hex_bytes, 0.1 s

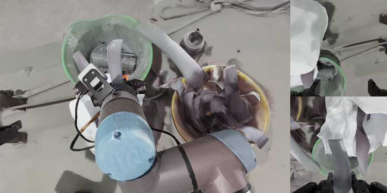R -89 480 155, -19 81 55, -96 -3 -29, 35. L -422 505 49, 0 89 46, -100 -3 5, 88. Camera 1120, -3 97 24, 100 3 0

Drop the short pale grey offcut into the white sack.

85588B8A77F680A7F5FFA800800800800800800000
